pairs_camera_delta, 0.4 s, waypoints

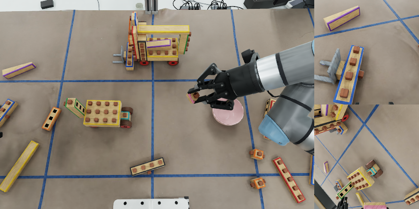R 107 -26 575, -76 24 61, 51 80 32, 31. L -604 108 751, 16 -27 95, 96 27 -9, 45. Camera 805, 0 -35 -94

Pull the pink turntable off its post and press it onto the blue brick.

R: position x=+0 y=+1 z=-1 rotation rx=-0.1 ry=+0.2 rz=+0.2 grip=-30 | L: position x=-52 y=-10 z=+1 rotation rx=+5.0 ry=-1.9 rz=+10.6 grip=+1
